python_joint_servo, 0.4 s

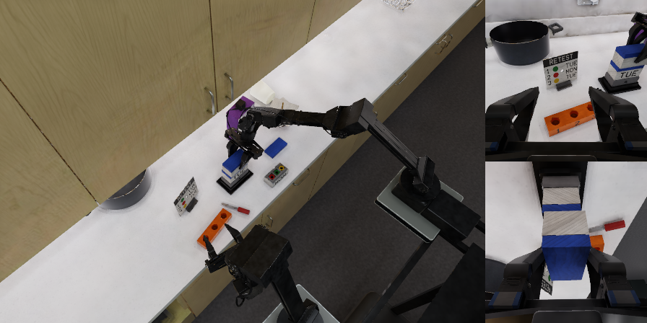R joints 23 54 -35 24 65 101, 513 10 125, -4 39 -92, -100 -3 3, 45. L joints 6 21 71 21 -83 1, 347 258 199, 95 -24 -21, -25 -97 1, 65. Camera 29 487 1264, 35 -37 -86, -71 -70 1
right.servo_j([0.400, 0.945, -0.612, 0.426, 1.140, 1.765])
right.gripper.move(0.045)
left.servo_j([0.110, 0.374, 1.240, 0.363, -1.442, 0.013])
left.gripper.move(0.065)

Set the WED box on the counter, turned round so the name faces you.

right.servo_j([0.275, 0.781, -0.341, 0.404, 1.281, 1.125])
right.gripper.move(0.035)
